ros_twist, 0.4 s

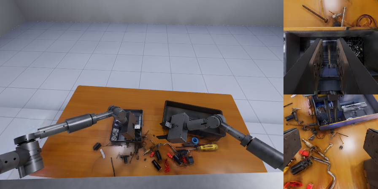R 450 -118 166, 24 66 -71, 94 -34 0, 77. L 499 20 35, -4 -44 -90, -100 8 1, 15. Base. Camera 88 -4 895, 66 -1 -75, -2 -100 -1

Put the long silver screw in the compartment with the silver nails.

right_twist: {linear: {x: 0.000, y: 0.000, z: 0.000}, angular: {x: 0.00, y: 0.00, z: 0.00}}
right_gripper: {position: 0.078}
left_twist: {linear: {x: -0.005, y: -0.014, z: 0.053}, angular: {x: -0.02, y: -0.01, z: -0.03}}
left_gripper: {position: 0.014}
cmd_vel: {linear: {x: 0.000, y: 0.000}, angular: {z: 0.000}}
